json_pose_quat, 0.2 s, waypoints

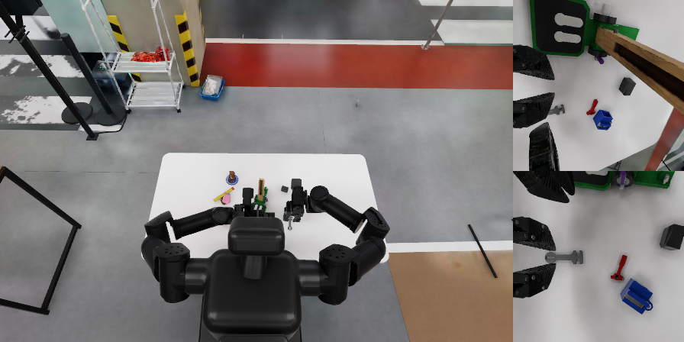R 377 -178 48, 0 2 -100, -6 -100 -2, 21. L 408 -81 46, 34 -61 -72, -25 -79 55, 21. Camera -189 -4 1384, 54 0 -84, 1 -100 1
{"right": {"position": [0.377, -0.178, 0.048], "rotation": [0.008, -1.000, 0.030, 0.000], "gripper": 0.021}, "left": {"position": [0.408, -0.081, 0.046], "rotation": [0.314, 0.924, -0.063, 0.207], "gripper": 0.021}}

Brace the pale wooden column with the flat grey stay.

{"right": {"position": [0.376, -0.179, 0.043], "rotation": [0.006, -1.000, 0.029, 0.002], "gripper": 0.023}, "left": {"rotation": [0.315, 0.924, -0.064, 0.208], "gripper": 0.022}}
